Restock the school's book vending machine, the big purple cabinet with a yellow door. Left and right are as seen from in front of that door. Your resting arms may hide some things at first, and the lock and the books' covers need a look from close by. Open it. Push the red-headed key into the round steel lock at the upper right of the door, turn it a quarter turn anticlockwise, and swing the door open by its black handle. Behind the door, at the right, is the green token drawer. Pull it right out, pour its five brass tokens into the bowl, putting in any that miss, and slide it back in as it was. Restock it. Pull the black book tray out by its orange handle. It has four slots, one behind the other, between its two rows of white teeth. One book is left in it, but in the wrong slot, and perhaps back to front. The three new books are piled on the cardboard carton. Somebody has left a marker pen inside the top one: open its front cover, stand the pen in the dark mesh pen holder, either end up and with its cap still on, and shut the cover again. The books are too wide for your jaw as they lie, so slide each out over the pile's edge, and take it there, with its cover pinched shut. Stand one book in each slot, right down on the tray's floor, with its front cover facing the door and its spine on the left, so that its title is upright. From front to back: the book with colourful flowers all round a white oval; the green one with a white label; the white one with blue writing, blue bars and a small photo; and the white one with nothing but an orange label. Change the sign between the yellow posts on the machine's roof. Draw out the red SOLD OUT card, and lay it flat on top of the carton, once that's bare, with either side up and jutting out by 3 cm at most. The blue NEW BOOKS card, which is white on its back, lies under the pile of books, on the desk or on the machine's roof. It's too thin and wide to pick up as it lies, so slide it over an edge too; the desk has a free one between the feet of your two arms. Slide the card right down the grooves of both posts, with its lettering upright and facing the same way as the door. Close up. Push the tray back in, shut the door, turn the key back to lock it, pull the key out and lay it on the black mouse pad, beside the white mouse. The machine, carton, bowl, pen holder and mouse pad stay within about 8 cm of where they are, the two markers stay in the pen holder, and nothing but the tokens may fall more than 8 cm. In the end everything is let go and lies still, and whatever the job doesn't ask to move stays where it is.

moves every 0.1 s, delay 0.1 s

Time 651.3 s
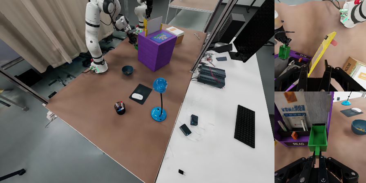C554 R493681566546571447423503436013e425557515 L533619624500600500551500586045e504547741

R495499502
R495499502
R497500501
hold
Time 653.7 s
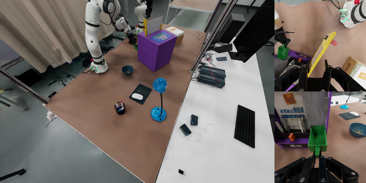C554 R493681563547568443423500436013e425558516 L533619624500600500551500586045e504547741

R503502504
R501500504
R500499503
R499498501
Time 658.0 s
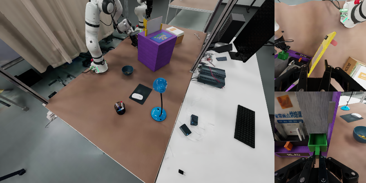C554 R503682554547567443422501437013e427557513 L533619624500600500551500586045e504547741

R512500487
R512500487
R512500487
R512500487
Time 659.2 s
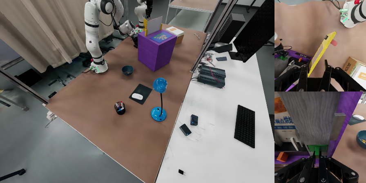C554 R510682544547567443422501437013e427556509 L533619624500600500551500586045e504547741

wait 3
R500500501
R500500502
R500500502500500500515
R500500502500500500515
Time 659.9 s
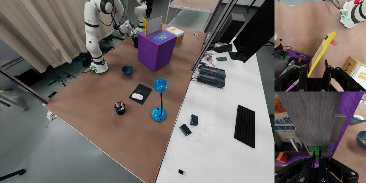C554 R510682544547567443423501437013e427556509 L533619624500600500551500586045e504547741

R500500502500500500515
R499500502500500500507
hold
hold
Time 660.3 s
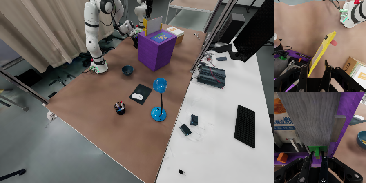C554 R510682544548567443423501437028e427556509 L533619624500600500551500586045e504547741

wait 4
R498499502
R497497502
R494494504
R493491506
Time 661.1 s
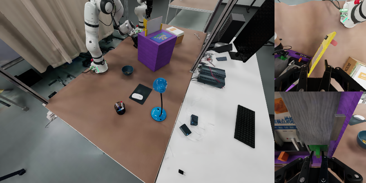C554 R510681545548567444423501436028e426556509 L533619624500600500551500586045e504547741

R491488507
R489486506
R485483508
R482480509
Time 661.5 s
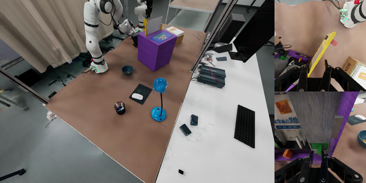C554 R509680547549567445424502435028e425555509 L533619624500600500551500586045e504547741

R480475514
R478471518
R488477520499503501517
R498484520499503502517
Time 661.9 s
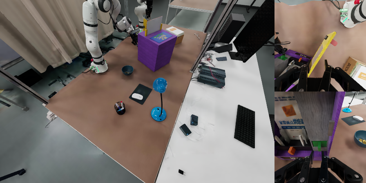C554 R504674553550567445424503435029e422553510 L533619624500600500551500586045e504547741

R518499524500503503515
R534512528500504504506
R547524535501505505500
R557532540500504505500
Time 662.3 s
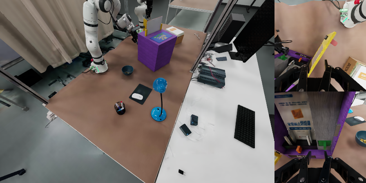C554 R508670559550568446425504434046e424555512 L533619624500600500551500586045e504547741

R558534539500504505500
R556534538499504505500
R545528530499504504500
R535522524498503503500
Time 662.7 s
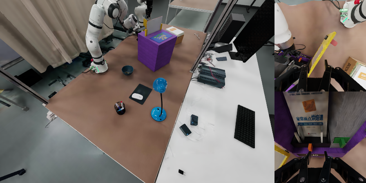C554 R523677570547571447424502436046e436566517 L533619624500600500551500586045e504547741

R522515515498503501500
R513509508497503501500
R510511499497502500500
R511515493497502500500
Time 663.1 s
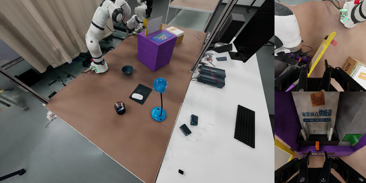C554 R529681574545572447423501436046e442573521 L533619624500600500551500586045e504547741

R513519488497502500500
R515523486
R516525486
R516526487
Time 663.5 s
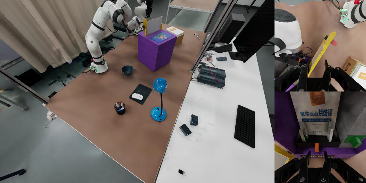C554 R531684571544571445423500437046e444575521 L533619624500600500551500586045e504547741

R516524489
R515521490
R513518492
R512515494
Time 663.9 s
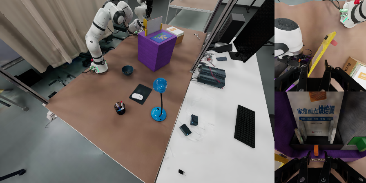C554 R534688567544571445423499437046e445577521 L533619624500600500551500586045e504547741

R510513497
R508511498
R506510500
R506509500
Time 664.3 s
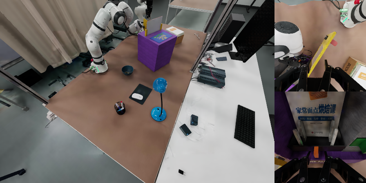C554 R535689566544571445423499437046e446577521 L533619624500600500551500586045e504547741

R506509500501501500460
R506509500501501500460
R505508499501501500460
R504506499500501500467
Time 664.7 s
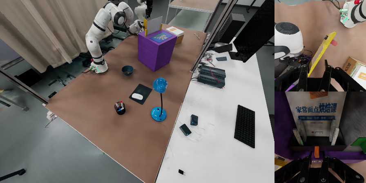C554 R536691566544571445422499437028e447578521 L533619624500600500551500586045e504547741

R502503500500501499476
R500502500500501500484
R500502500500501500484
R500502500500501500484
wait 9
R496501504
R492501508
R484501518
R475500528
R467501539
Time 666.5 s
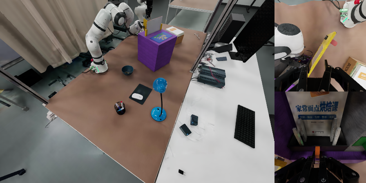C554 R536691567544571445422499437015e447579522 L533619624500600500551500586045e504547741

R461501546
R459501549
R459501549
R460501547
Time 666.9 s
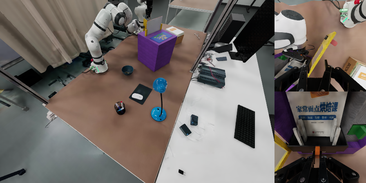C554 R528691577545569444423500437015e445581527 L533619624500600500551500586045e504547741

R461501546
R461501545
R461501546
R461501546
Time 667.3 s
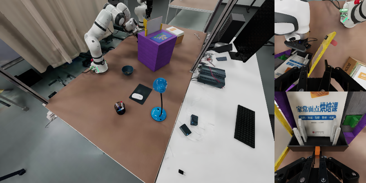C554 R519691588546569444423500437015e443583533 L533619624500600500551500586045e504547741

R461501546
R461501546
R461501546
R461501546
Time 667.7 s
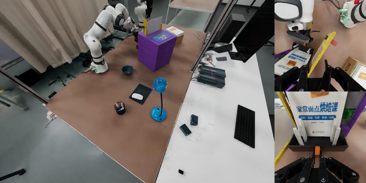C554 R510691599546569444423500437015e440587539 L533619624500600500551500586045e504547741

R461501546
R461502546502502502490
R462502545502502502490
R465502541502502502490
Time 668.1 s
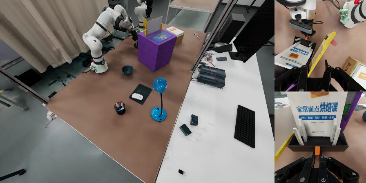C554 R501691611546569444423500436015e436592546 L533619624500600500551500586045e504547741

R469502536502502502490
R473502531502502502490
R476502527502502503490
R480502523502502503490
